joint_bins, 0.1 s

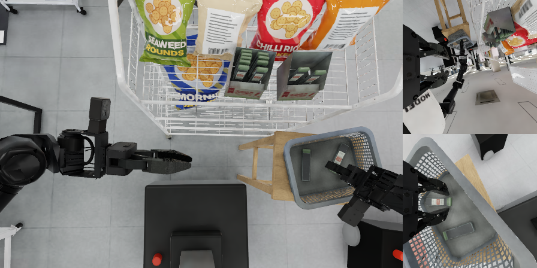R joints -11 -78 60 -92 62 -12 30, 253 -495 -111, 17 -10 -98, 50 86 0, 42. L joints -23 53 -44 -99 97 51 -44, 293 22 194, -9 -100 1, -28 4 96, 43. Camera 300 6 697, 11 -3 -99, -2 -100 3

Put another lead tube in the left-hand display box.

129 128 128 127 128 129 128 51 128 128 128 128 128 128 128 118
